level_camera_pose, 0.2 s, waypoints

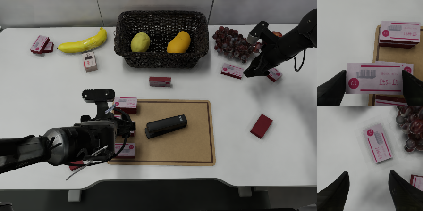R 277 614 439, -34 93 15, 63 11 77, 52. L -138 607 258, -12 85 52, 99 9 8, 68. Camera 699, 0 89 45, 100 1 0
R569653360466593515563511577052 L465652315488585552599509508068

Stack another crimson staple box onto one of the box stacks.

R590655363472592526573503569053 L473654307501586551600499499056
